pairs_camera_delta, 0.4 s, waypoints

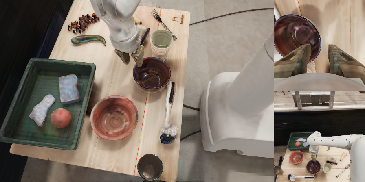R -12 -104 793, 16 51 84, -93 -22 31, 37. Camera 760, 0 -46 -89

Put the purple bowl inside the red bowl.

position x=+7 y=+18 z=+29 rotation rx=+0.0 ry=+0.2 rz=-0.2 grip=-5
